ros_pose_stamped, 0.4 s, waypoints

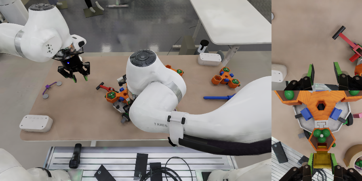R 285 1 126, 6 4 -100, 57 -82 0, 40. L 433 284 172, 0 0 -100, 20 -98 0, 48. Camera -10 -1 721, 56 2 -83, 0 -100 -2
right_pose: {position: {x: 0.2851, y: 0.0015, z: 0.1258}, orientation: {x: -0.954, y: -0.297, z: -0.036, w: 0.012}}
right_gripper: {position: 0.0403}
left_pose: {position: {x: 0.4326, y: 0.2836, z: 0.1721}, orientation: {x: -0.995, y: -0.101, z: 0.001, w: 0.002}}
left_gripper: {position: 0.0483}

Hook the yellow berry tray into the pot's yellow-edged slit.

right_pose: {position: {x: 0.2816, y: -0.0015, z: 0.1185}, orientation: {x: -0.941, y: -0.293, z: -0.163, w: 0.053}}
right_gripper: {position: 0.0006}
left_pose: {position: {x: 0.4327, y: 0.2836, z: 0.1722}, orientation: {x: -0.995, y: -0.101, z: 0.001, w: 0.002}}
